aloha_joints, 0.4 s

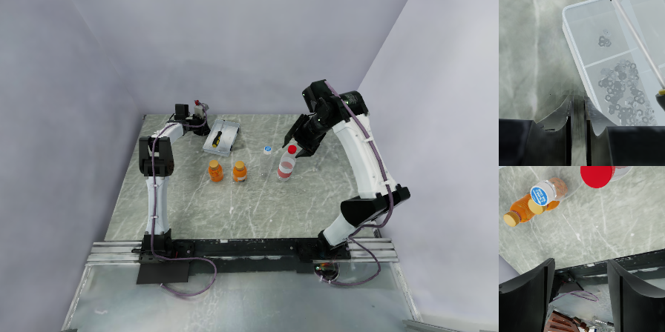R joints 20 96 118 -92 -4 55, 281 -159 300, 31 17 -94, -52 -79 -32, 49. L joints -3 146 115 -14 35 14, 611 194 20, 57 -60 -56, -59 -78 23, 8. Camera -124 8 855, 52 -3 -85, -2 -100 2
[-0.050, 2.550, 2.012, -0.245, 0.610, 0.236, 0.09, 0.355, 1.668, 2.056, -1.609, -0.065, 0.964, 0.56]

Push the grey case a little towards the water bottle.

[0.017, 2.284, 1.656, -0.289, 0.686, 0.570, 0.24, 0.355, 1.668, 2.056, -1.609, -0.065, 0.964, 0.56]
